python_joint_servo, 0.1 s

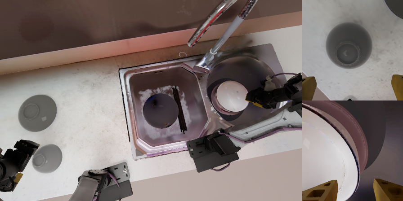R joints -72 124 67 -40 -8 -33, 119 -531 -60, 10 15 -98, -63 -75 -18, 40. L joints 55 77 60 -64 1 5, 144 433 137, 10 12 -99, 77 -64 0, 86. Camera 98 3 699, 22 -7 -97, -29 -96 0
right.servo_j([-1.264, 2.166, 1.174, -0.699, -0.143, -0.579])
right.gripper.move(0.040)
left.servo_j([0.961, 1.345, 1.055, -1.125, 0.013, 0.088])
left.gripper.move(0.086)

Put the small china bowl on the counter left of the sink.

right.servo_j([-1.261, 2.192, 1.154, -0.640, -0.143, -0.579])
left.gripper.move(0.085)
